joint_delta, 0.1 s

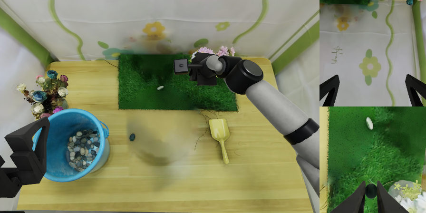R joints -33 30 -41 -95 -23 28 -65, 535 -67 129, 17 35 -92, 98 5 20, 15. L joints 43 71 122 -141 14 -67 -78, 282 253 464, 80 -1 -60, 0 100 -2, 89. Camera 219 35 731, 33 2 -95, 1 -100 -2

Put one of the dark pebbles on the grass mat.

R505470492521487506507494
